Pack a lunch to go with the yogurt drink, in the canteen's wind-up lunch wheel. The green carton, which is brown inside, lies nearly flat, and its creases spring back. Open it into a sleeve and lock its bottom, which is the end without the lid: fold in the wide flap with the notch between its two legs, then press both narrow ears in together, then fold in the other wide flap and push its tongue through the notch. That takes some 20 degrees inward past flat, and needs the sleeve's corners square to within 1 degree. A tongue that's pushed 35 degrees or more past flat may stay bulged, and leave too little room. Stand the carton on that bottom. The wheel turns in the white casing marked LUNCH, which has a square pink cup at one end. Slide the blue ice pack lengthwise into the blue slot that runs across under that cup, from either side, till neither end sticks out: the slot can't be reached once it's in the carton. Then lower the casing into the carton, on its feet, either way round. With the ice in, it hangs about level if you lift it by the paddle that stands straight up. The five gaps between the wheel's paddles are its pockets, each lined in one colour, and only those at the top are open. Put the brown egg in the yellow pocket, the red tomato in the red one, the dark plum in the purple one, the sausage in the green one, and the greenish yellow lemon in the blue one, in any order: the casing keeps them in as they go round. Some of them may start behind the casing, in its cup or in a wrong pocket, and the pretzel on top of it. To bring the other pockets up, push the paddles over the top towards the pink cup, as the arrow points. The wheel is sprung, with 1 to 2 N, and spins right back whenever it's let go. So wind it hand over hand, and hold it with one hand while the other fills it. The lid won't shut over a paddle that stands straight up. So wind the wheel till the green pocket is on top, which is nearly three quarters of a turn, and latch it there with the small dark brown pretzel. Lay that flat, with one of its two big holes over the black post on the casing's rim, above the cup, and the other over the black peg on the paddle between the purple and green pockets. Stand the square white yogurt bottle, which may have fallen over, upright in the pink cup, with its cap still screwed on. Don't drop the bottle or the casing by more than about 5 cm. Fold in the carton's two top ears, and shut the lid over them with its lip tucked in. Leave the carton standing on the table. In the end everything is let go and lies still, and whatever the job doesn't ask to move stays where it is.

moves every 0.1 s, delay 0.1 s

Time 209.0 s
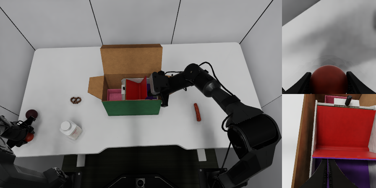C566 R512678327434575504495491599000 L378709292493599508550497586040

L500485499
L501495499
L500497500
L499496500
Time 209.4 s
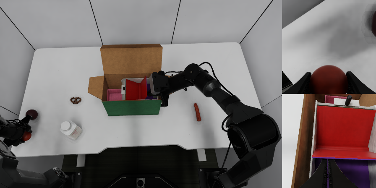C566 R512678327434575504495491599000 L379706291494600507550497587040

L499496500
L499496500
L499496500
L499497500
L499497500
L499498500
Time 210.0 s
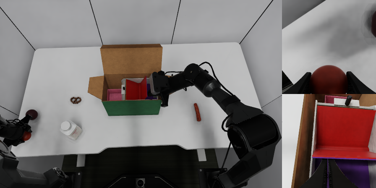C566 R512678327434575504495491599000 L378706291494600507550497587040

L499498500
L499498500
L499498500
L499498500
L499498500
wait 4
L518485506504499501490
L536470513509497502490
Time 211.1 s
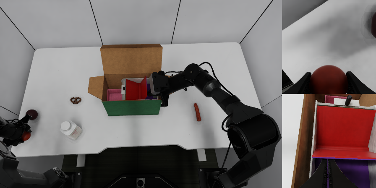C566 R512678327434575504495491599000 L378704292492599509549496587040

L550461517513497501490
L556461516514497499490
L558462516515497497490
L559462516516498495490
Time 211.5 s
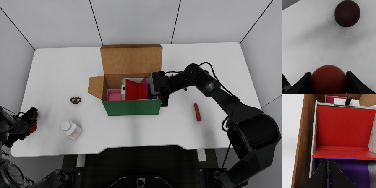C566 R512678327434575504495491599000 L394689298488596524547484587040

L558461516516499492490
L558461516516500491490
L557460517514500488490
L556457519514501487490
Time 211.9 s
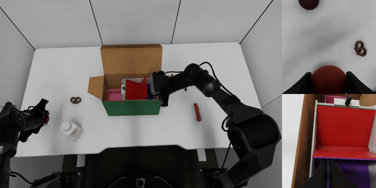C566 R512678327434575504495491599000 L412675304494591541545465582040

L556456519512501485490
L557456518510502484490
L552465516505502485490
L548474514501502486490
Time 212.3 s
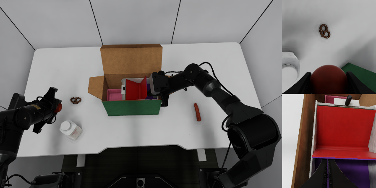C566 R512678327434575504495491599000 L429660311508585553540449576040

L544482513499502487490
L532491510498502491490
L533498510495502492490
L538502512492503491490
